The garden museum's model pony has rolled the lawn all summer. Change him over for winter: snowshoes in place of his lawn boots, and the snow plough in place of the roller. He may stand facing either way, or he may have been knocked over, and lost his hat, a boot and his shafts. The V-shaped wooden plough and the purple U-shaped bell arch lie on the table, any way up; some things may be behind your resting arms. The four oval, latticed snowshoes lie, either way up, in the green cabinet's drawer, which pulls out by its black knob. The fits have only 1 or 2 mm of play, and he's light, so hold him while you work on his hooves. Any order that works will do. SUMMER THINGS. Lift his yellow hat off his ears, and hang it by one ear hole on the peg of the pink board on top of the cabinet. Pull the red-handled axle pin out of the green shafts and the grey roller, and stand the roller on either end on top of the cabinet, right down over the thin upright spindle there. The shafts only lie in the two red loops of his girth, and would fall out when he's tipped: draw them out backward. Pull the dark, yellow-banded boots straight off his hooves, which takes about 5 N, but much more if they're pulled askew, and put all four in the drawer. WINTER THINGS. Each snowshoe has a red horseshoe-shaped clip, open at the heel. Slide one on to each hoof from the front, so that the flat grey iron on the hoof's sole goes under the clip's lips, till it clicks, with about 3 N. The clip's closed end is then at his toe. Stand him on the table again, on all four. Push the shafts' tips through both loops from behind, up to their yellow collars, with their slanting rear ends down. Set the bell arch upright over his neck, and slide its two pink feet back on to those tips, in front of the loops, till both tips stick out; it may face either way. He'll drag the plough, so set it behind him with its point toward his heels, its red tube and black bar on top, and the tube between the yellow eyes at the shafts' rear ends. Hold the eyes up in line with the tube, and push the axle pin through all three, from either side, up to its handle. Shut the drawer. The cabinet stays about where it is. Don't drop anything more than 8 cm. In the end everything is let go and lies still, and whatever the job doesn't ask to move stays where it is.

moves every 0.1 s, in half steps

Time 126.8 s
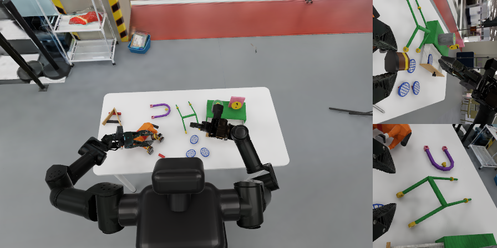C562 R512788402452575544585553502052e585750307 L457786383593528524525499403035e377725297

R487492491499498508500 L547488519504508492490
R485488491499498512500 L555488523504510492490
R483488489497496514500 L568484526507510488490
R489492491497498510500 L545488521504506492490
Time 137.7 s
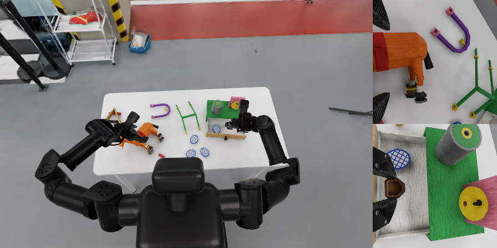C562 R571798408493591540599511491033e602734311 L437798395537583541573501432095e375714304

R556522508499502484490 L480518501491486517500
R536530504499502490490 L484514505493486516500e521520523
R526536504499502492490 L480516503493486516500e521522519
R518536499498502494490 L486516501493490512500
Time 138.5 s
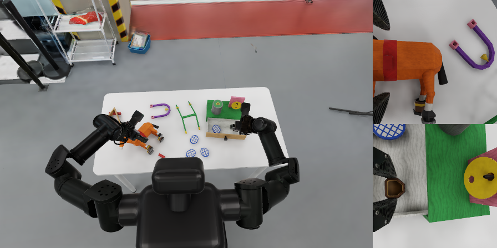C562 R580809410502592540599502489033e601734312 L432803396519591538581508441095e380718310

R496518498 L496502502500498502500
R496514498 L496502502
R496514498
R498516498
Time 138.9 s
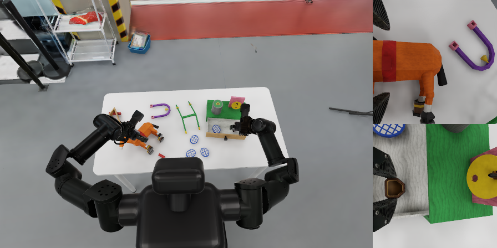C562 R580811410502592540599502489033e601735312 L432803396518591538581508442095e380718310

R496518496
R494512496
R496506498
R496504498
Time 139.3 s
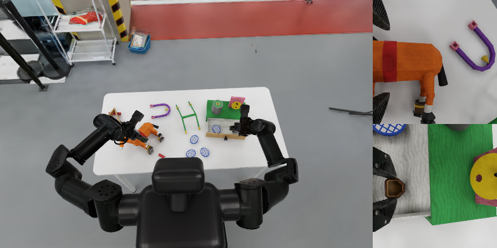C562 R580813409502592540599502489033e601735312 L432803396518591538581508442095e380719311

R496504498
R496502498
R496502498
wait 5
R500500500500500500520 L502512504
R500500500500500500520 L503524508498498502500
R500500500500500500519 L507538510
R500500500500500500509 L509544513
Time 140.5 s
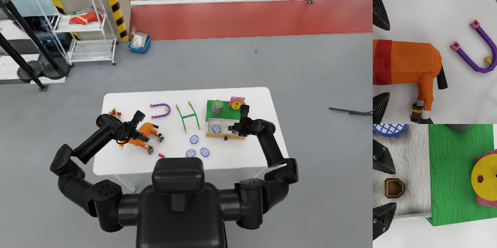C562 R580813409502592540599503489051e601735311 L433808398517591538581509443095e383721313

R501482492 L507540510
R501464484 L507534508
R505452484 L504522506
R505450482 L504514502
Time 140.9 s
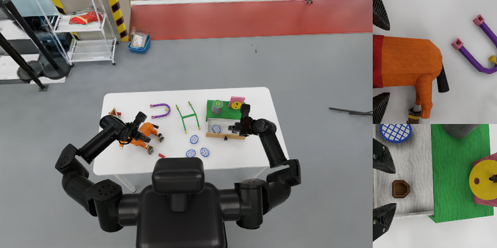C562 R579806406501592539599503489052e603734310 L434813400517591537581509443095e385723314

R505470490 L502506500
R506490498
L502502500500502500460
L502500500500502500460
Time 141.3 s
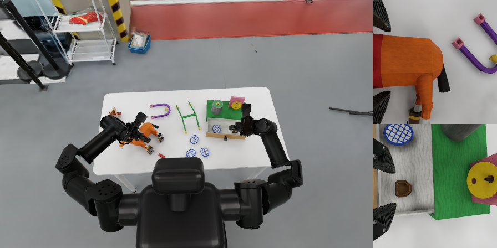C562 R579804405502592540599503489052e604734309 L434814400517591537581508442084e385723314

L502500500500500500460
L500498502502500500460
L500500502500500500460
L500500500500500500460
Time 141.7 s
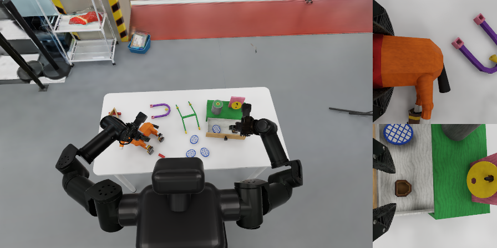C562 R579804405502592540599503489052e604734309 L434814400517591537581509442072e385723314

L500500500500500500460
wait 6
L500488500
L500476500
L502462504
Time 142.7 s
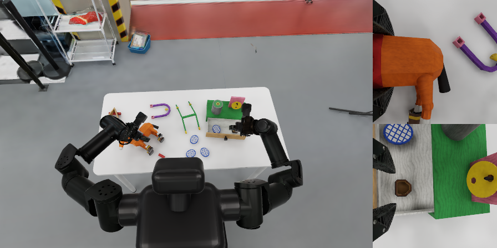C562 R580804405502592540599503489052e604734309 L434812399517592536581508442072e385722314

L501458508
L501462508
L500470506
L500474506
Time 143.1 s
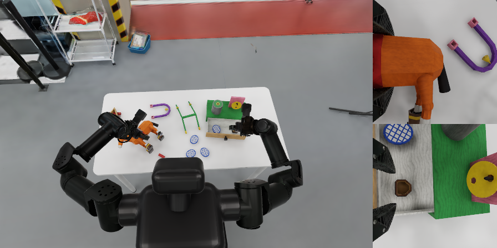C562 R580804405502592540599503489052e604734309 L434806399517592537581508442072e384721315

L500478506
L500480506
L500478504
L500478504
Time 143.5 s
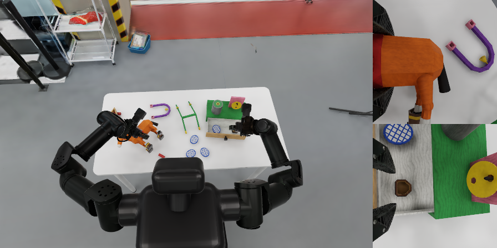C562 R580804405502592540599503489052e604734309 L434803399517592537581508442072e384720315

L500482506
L500488506
L500494504
L500494504
L500494504
